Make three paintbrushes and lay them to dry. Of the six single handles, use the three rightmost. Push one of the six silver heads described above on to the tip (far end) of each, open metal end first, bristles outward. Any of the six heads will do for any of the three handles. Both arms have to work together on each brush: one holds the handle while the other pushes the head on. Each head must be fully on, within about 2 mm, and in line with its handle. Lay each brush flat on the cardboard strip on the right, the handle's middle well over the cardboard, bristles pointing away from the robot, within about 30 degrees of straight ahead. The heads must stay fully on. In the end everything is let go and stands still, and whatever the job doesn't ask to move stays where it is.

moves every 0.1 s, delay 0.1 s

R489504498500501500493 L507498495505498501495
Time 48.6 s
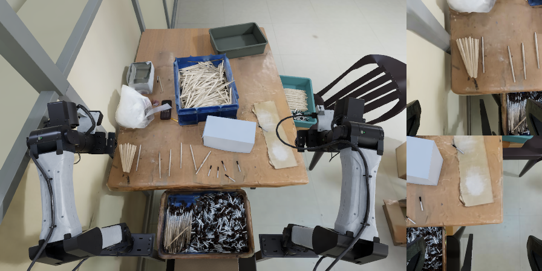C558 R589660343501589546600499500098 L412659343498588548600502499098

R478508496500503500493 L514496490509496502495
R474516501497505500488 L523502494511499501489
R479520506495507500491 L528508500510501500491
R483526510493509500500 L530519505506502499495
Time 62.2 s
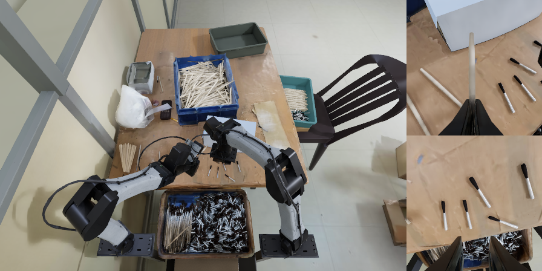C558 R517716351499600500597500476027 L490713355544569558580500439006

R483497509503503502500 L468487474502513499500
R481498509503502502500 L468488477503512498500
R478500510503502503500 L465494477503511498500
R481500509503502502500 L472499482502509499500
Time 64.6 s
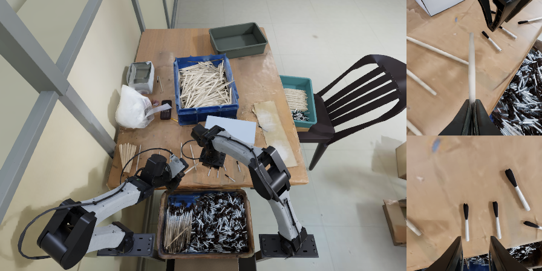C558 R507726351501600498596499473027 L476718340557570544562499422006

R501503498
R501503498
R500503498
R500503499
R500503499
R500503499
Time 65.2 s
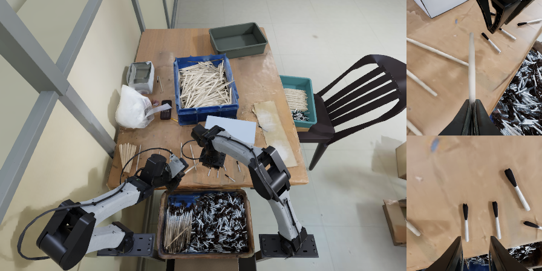C558 R508726351501600498596499473027 L476718340557569544562499421006

R500502499
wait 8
R496506498
R493512497
R494512497
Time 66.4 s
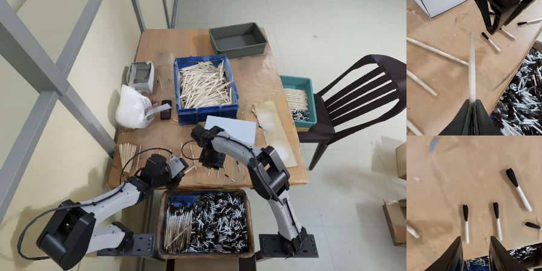C558 R507727351501600498596499473027 L476718339557569544562499421006

R497513496
R498512498
R499512499
R500509498
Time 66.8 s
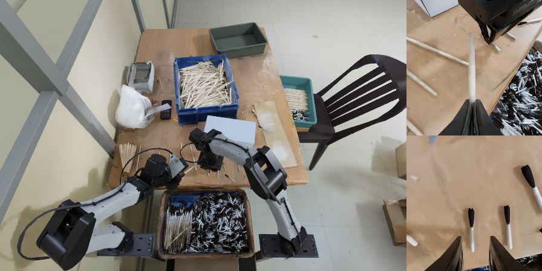C558 R505732350501600498596498473027 L476718339557569544562499421006

R500507498
R499507499
R498508499
R499510498
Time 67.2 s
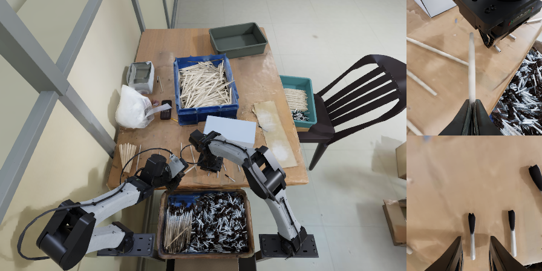C558 R505734350501600498596498472027 L476718339557569544562499421006

R500509498
R500507498
R500507498
R501507498
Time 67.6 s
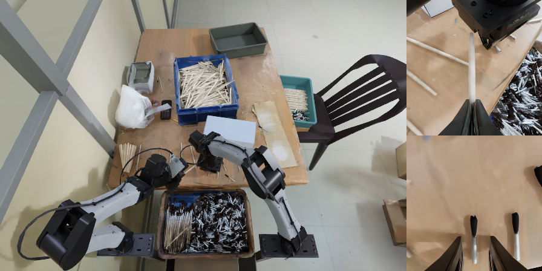C558 R505735350501600498596499472027 L476718339557569544562499421006

R501507498
R501507498
R501507498
R501507498
R501507497
R501507497499499499495
R501507497499499499495
R502507497499499499490
R503507497499500499490
R504507497499500498491
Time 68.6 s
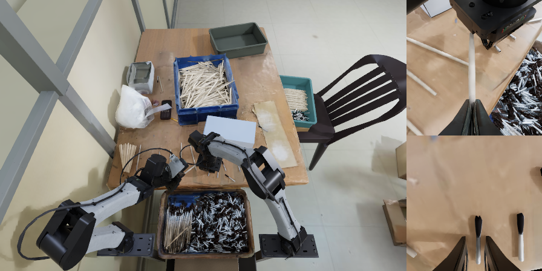C558 R504735350500600499596500473017 L476718339557569544562499421006

R504507496498500498493
R504507496498500498494
R504507496498500498495
R503507496498500498495
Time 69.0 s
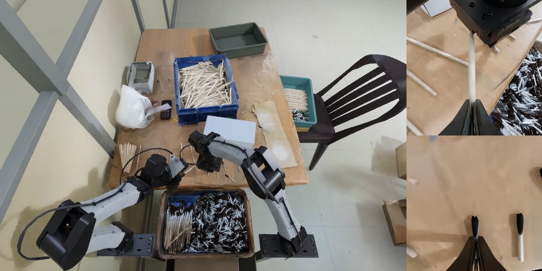C558 R504735350500600499596500473005 L476718339557569544562499421006

R503507496
R503507497
R503507497
R503507497498499498505
R503507497
R503507497
R503507497
R503507497
R503507497
R503507497
R503507497
R500493500501500500500 L502497503501499500500
R497478504503500502500 L503494505502498499500
R493465508505500504500 L504491509502497499500
R492465509506499505500 L504492508502497499500
R495453517508504507500 L507488511503497498500
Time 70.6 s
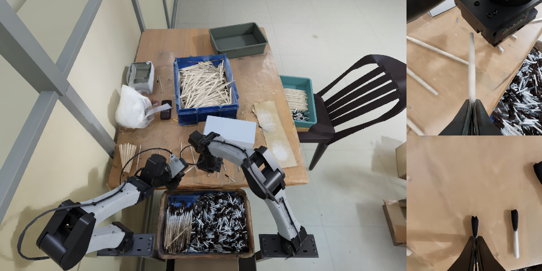C558 R505734349501600498596498473004 L476718340556570545563500422006

R500442522509509508500 L509483515504497497500
R500439523509510508500 L509482516504497497500
R500436523510515509500 L511479519505496497500
R502437519508520508500 L512478519505495497500
